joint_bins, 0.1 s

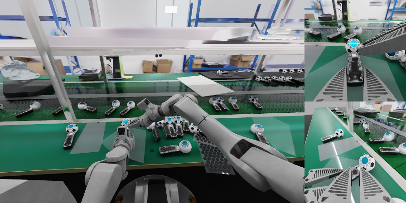R joints -49 -15 -40 -92 8 -51 43, 338 158 86, 30 73 -61, 93 -37 1, 23. L joints 105 -4 12 -128 -3 46 21, 301 181 26, 86 12 -50, 14 -99 0, 47. Base. Camera -242 23 573, 87 1 -49, 1 -100 0

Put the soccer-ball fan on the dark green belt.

125 118 134 117 130 125 133 53 126 127 128 126 128 132 128 73 128 128 128
